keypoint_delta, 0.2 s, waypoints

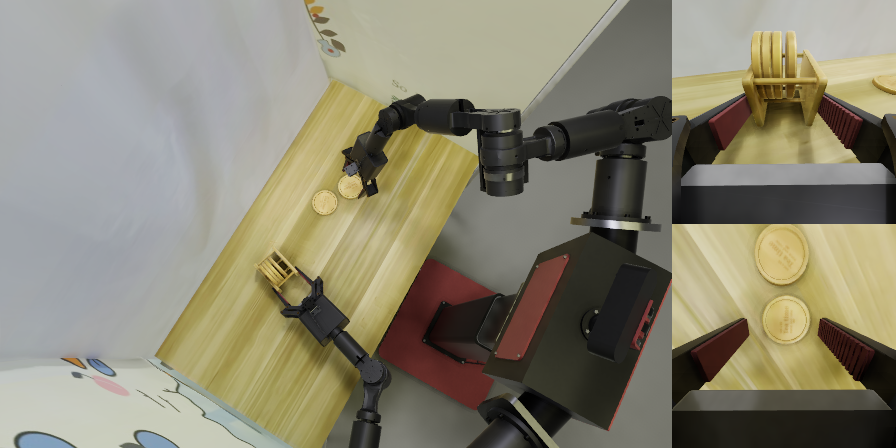R 47 1434 436, -19 97 -12, -48 1 88, 85. L -144 1439 156, -64 38 67, 72 0 69, 75. Camera 1478, 0 98 21, 100 0 0

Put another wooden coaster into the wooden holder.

R499502500507502500496499504 L500500500496500496505500505
